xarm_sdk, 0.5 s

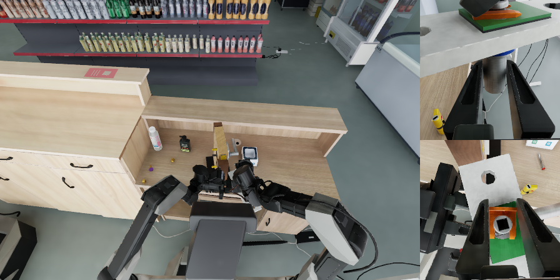R 331 -112 317, 73 12 -67, 16 -99 1, 24. L 321 -108 255, -10 -99 2, -99 10 -1, 20. Camera -59 5 1013, 65 1 -76, 1 -100 0
right.set_servo_cartesian([330.7, -112.2, 316.7, 179.5, -47.9, 9.7])
right.set_gripper_position(193)
left.set_servo_cartesian([321.4, -107.7, 254.9, -30.3, -88.9, 114.4])
left.set_gripper_position(159)

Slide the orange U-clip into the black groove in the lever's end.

right.set_servo_cartesian([329.2, -112.0, 315.5, 179.7, -47.8, 9.9])
right.set_gripper_position(317)
left.set_servo_cartesian([324.0, -106.3, 254.1, -27.2, -89.0, 111.6])
left.set_gripper_position(0)
